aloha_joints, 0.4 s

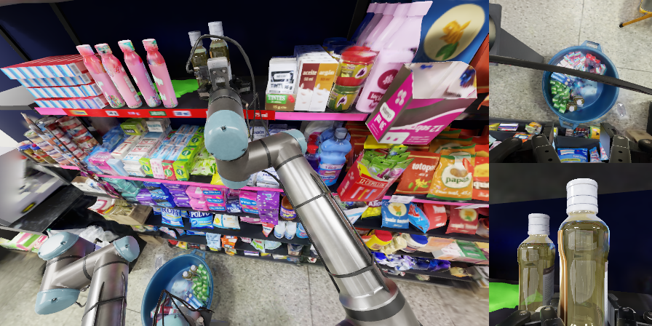R joints 122 -76 55 -160 -107 -180, 589 140 1613, 97 25 0, 25 -97 0, 52. L joints 129 -115 125 -99 -90 35, 151 583 1014, 0 0 -100, -7 100 0, 56. Camera 80 -16 1773, 69 16 -70, 15 -99 -8
[2.250, -2.014, 2.182, -1.734, -1.576, 0.610, 0.64, 2.130, -1.322, 0.964, -2.785, -1.869, -3.140, 0.59]

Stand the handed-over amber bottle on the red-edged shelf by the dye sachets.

[2.250, -2.014, 2.182, -1.735, -1.576, 0.610, 0.64, 2.091, -1.288, 0.925, -2.779, -1.866, -3.140, 0.14]
